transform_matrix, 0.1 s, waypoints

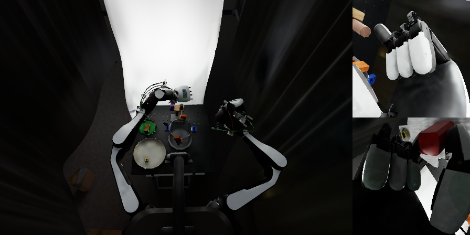R 451 -336 214, -4 -4 -100, -88 47 2, 26, tips 39 97 69, 43 48 76, 23 76 1, 39 72 -12, 53 71 -25. L 614 -18 202, 1 0 -100, 26 -97 0, 33, tips 33 -103 77, 36 -47 83, 15 -76 10, 30 -76 -4, 44 -76 -15. Camera -127 35 1157, 54 -3 -84, -4 -100 1
right matrix: -0.473 -0.880 -0.043 0.451 -0.879 0.474 -0.041 -0.336 0.057 0.019 -0.998 0.214; gripper: 0.026; thumb: 0.039 0.097 0.069; index: 0.043 0.048 0.076; middle: 0.023 0.076 0.001; ring: 0.039 0.072 -0.012; little: 0.053 0.071 -0.025
left matrix: 0.966 0.259 0.008 0.614 0.259 -0.966 -0.002 -0.018 0.007 0.004 -1.000 0.202; gripper: 0.033; thumb: 0.033 -0.103 0.077; index: 0.036 -0.047 0.083; middle: 0.015 -0.076 0.010; ring: 0.030 -0.076 -0.004; little: 0.044 -0.076 -0.015

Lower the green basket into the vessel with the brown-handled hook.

right matrix: -0.474 -0.879 -0.043 0.452 -0.879 0.476 -0.038 -0.336 0.054 0.020 -0.998 0.213; gripper: 0.000; thumb: 0.040 0.097 0.068
left matrix: 0.966 0.260 0.007 0.614 0.260 -0.966 0.000 -0.037 0.007 0.002 -1.000 0.199; gripper: 0.039; index: 0.036 -0.048 0.083; ring: 0.031 -0.076 -0.004
